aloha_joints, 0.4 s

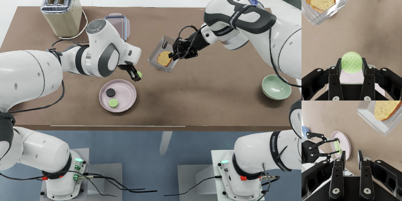R joints 3 -13 15 -137 60 121 -19, 414 -91 181, -6 70 -71, 5 -71 -71, 28. L joints -20 -17 -24 -146 -31 143 48, 362 73 109, 9 -31 -95, -92 -40 5, 43. Camera -167 9 911, 45 0 -89, 1 -100 1
[-0.341, -0.298, -0.424, -2.549, -0.534, 2.499, 0.842, 0.49, 0.054, -0.235, 0.269, -2.399, 1.040, 2.113, -0.335, 0.32]

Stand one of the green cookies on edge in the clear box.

[-0.450, -0.166, -0.347, -2.441, -0.847, 2.595, 1.248, 0.49, 0.053, -0.236, 0.269, -2.400, 1.040, 2.111, -0.335, 0.32]
